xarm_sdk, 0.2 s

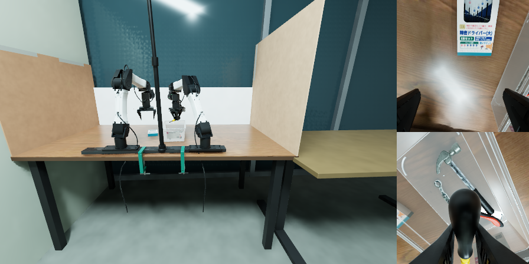R 353 -41 141, 1 1 -100, -46 -89 -1, 23. L 330 180 151, 6 1 -100, 24 -97 0, 91. Camera -893 -193 369, 97 -2 -26, -2 -100 0
right.set_servo_cartesian([352.7, -41.2, 140.6, -179.3, -0.4, -27.4])
right.set_gripper_position(214)
left.set_servo_cartesian([330.3, 180.1, 151.0, 180.0, -3.5, 14.0])
left.set_gripper_position(841)

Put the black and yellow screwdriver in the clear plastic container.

right.set_servo_cartesian([355.7, -21.9, 93.0, -180.7, 0.8, -23.7])
right.set_gripper_position(0)
left.set_servo_cartesian([330.5, 180.1, 151.0, 180.0, -3.6, 13.9])
left.set_gripper_position(850)
